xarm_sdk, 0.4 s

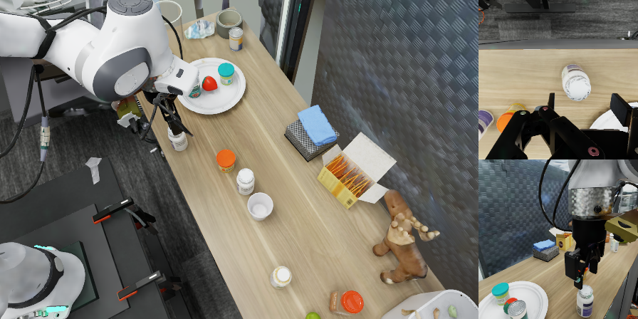R 419 204 122, 0 0 -100, 0 100 0, 73. Camera 376 -274 813, 19 40 -90, 90 -44 0
arm.set_servo_cartesian([418.6, 204.2, 122.1, -179.8, -0.2, -179.7])
arm.set_gripper_position(706)

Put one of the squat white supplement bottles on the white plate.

arm.set_servo_cartesian([419.0, 204.1, 89.0, -179.8, -0.2, -179.7])
arm.set_gripper_position(704)
